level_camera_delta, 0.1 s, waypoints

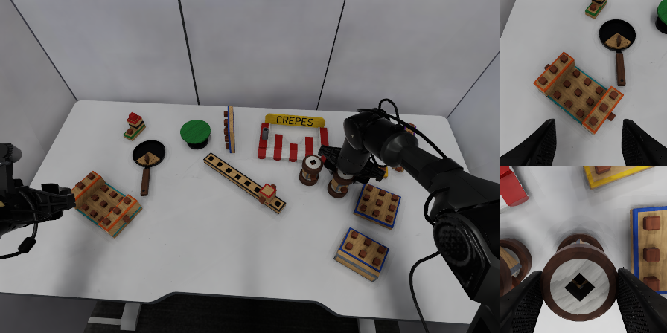R 229 609 391, 11 98 19, 86 0 -51, 51. L -337 444 241, -7 77 63, 99 0 11, 46. Camera 695, 0 83 56, 100 0 0

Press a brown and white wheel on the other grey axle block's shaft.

R498503500501498500459 L500501500500501500501
